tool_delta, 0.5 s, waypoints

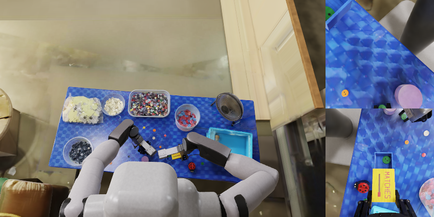R 112 1241 190, -9 100 -3, -19 1 98, 42. L -79 1406 227, 33 89 -31, -70 0 -72, 17. Camera 1419, 1 94 34, 100 -1 0

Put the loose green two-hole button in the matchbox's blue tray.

R500500500500500500458 L512502475499499500496
